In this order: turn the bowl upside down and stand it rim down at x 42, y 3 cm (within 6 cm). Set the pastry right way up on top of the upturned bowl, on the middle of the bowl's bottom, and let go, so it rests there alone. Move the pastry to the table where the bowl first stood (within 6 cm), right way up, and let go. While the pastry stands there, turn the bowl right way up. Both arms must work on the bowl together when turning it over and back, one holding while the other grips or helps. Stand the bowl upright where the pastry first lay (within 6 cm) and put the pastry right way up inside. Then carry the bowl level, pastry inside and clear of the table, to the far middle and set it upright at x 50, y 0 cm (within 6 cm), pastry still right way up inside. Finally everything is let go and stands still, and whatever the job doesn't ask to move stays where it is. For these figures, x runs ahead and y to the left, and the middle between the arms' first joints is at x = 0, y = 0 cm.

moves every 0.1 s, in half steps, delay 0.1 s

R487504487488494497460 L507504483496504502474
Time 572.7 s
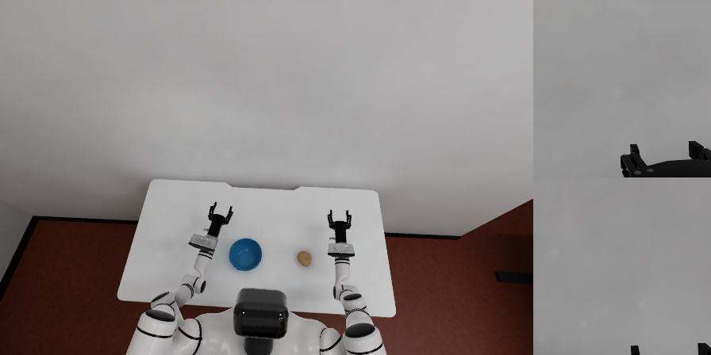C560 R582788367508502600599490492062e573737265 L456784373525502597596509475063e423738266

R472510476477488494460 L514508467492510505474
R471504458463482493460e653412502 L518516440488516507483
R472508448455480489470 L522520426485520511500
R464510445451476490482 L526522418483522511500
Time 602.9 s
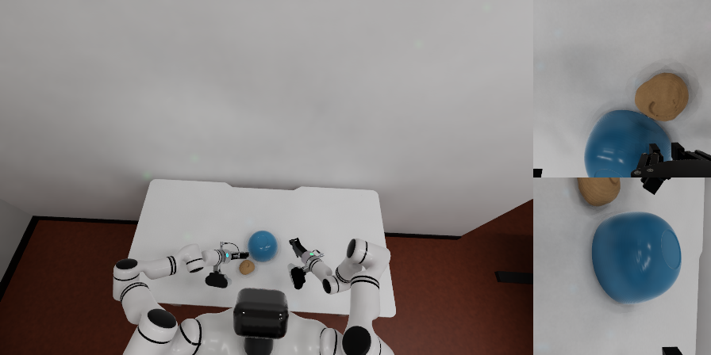C560 R528809340464567565478426564000e571703299 L479814329547583530412547507005e401715284

R482518499 L494506525476440476500
R484518499 L494506523476440474500
R484516499 L494508523476440474500
R486514499 L496506522474440474500
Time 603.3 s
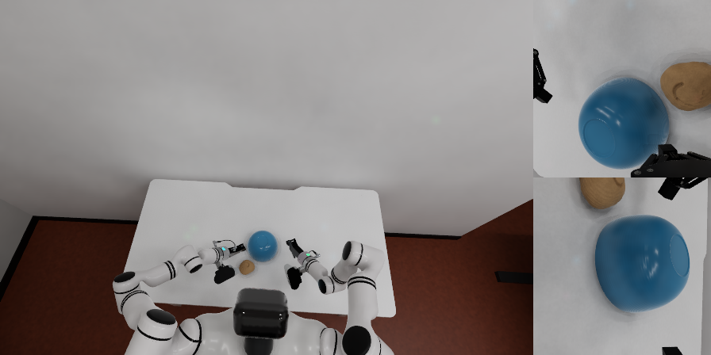C560 R526812341464567565478426564000e569706298 L478814335547580536426559467000e401721277

R486514499 L496506522474440474500
R488512501 L496506524476440476500
R490510499 L496508522476440476500
R492508501 L500506520476442474500
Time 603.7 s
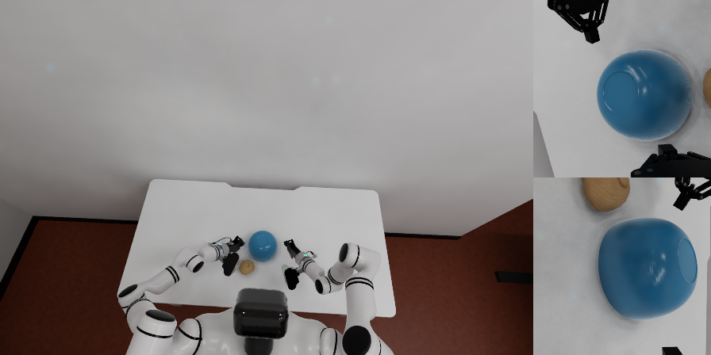C560 R523814341464567565478427564000e567708298 L476814341545579543462560430000e405728270

R492510499 L500506520476442474500e534528477
R492508501 L499506518480452479500
R492508499 L501504514485466485500
R496504500 L500504504491482493500
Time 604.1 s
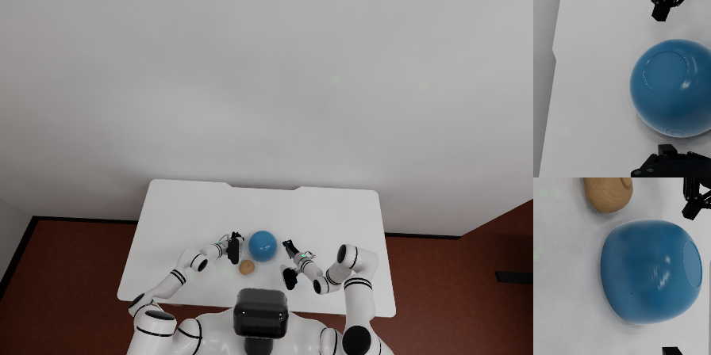C560 R522816341464567565478427564000e566709297 L476815346540578547502551414000e411734265

hold
hold
hold
hold
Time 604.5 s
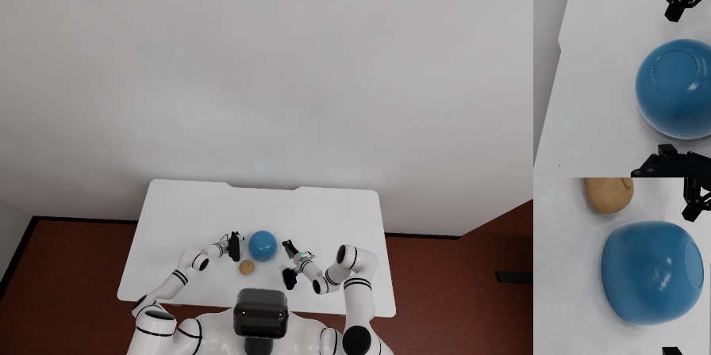C560 R522816341464567565478427564000e566710297 L476816346539579547508549413000e413735265

R498512498 L502512498
R496524498 L504524498
R489538493 L504540494
R487546491 L506548494
R487544489 L508544495
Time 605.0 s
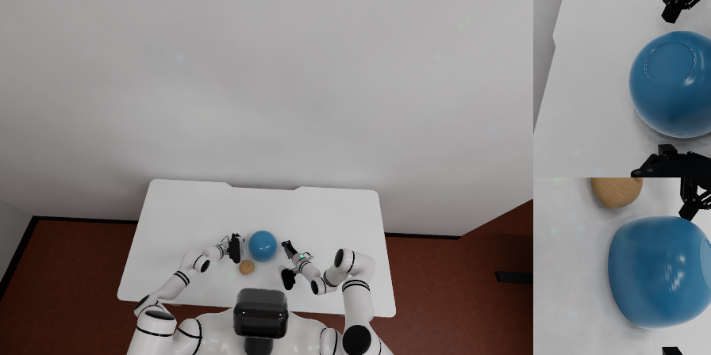C560 R521821341465567565479426564000e564714295 L476822345539579547508549413000e415735265

R489538491 L508538497
R488526495 L514526499e508496519
R486518495 L514518499e508496519
R482510497 L514506505
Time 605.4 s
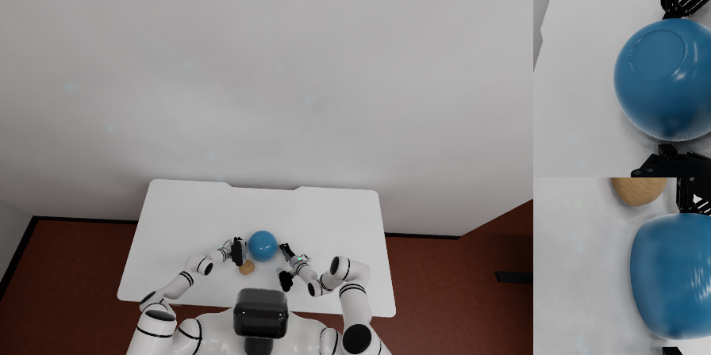C560 R519828341465567565478427564000e562720291 L478829344539579547508548413000e417736267

R482504497 L516502501
R486500499e504504496 L516502499
R482498501e506504496 L516502497
R484498497 L517500493
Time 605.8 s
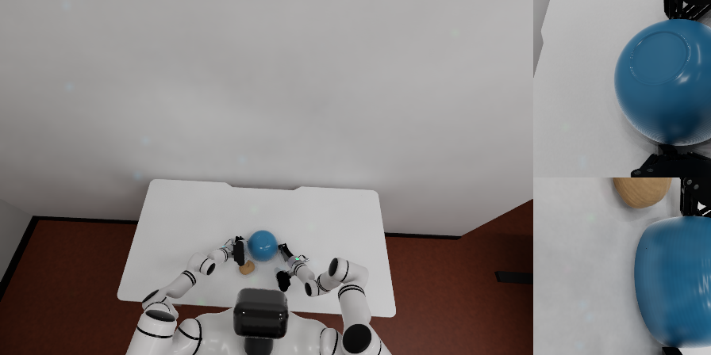C560 R518829341466568565479427565000e561721290 L479829346538579548508549413000e419736268

R484498495 L515500491
R483498493 L515500491
R483498493 L515500491
R484498495 L515500491
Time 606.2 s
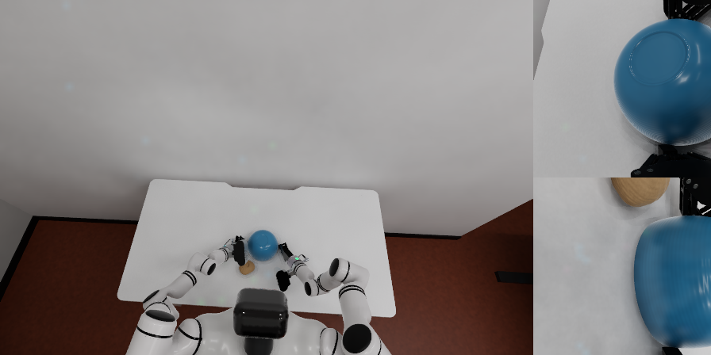C560 R518829341466568565479427565000e563721290 L479829346538579548508550413000e420736268

R484498495 L515500491
R483498493 L515500491
R483498493 L515500491
R483498493 L515500491
R483498493 L515500491
R483498493 L515500491
R483498493 L515500491
R483498493 L515500491
R487490491488490507514 L517492487486496499500
R491484487477484510511 L517484483472490500500
R499476492477482510520 L525476482468490498500
R505478492477486510513 L529470488470490496500
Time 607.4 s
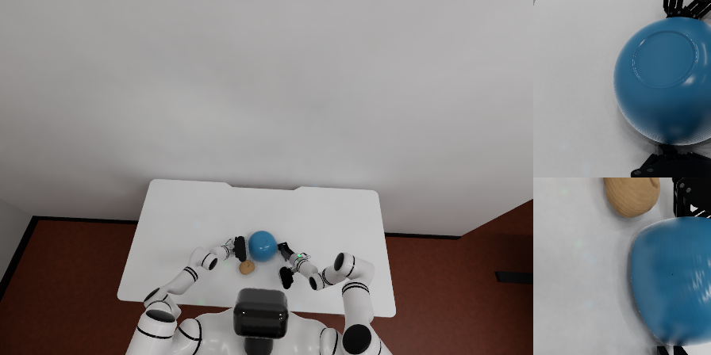C560 R518828339459573556479434572012e566716293 L478829343534586539513537408000e420735271

R504474498481488510516 L531468488470488496500e507472560
R502474498483490509510 L531468488470486496500e509468562
R500474502487494511510 L529468488471486494500
R498472502493496513506 L531470486471484492500
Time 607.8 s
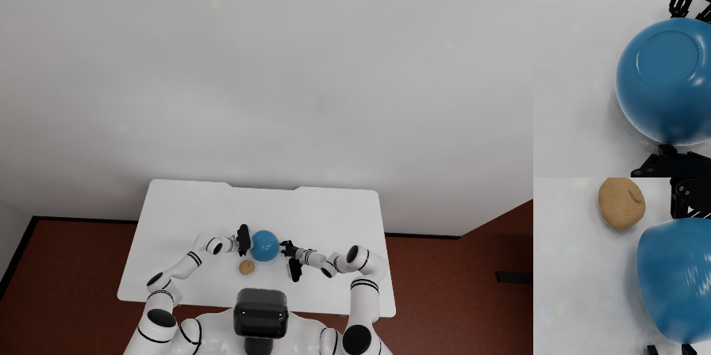C560 R521824338452577541482445582029e573709295 L480825339531593521524514404000e422731281

R496474500493504517506 L531472484469484492500
R494476498494510521500 L531474482469484492500
R492478497494516527500 L531476484473482490500
R491482493492518529500 L531478484477482490500
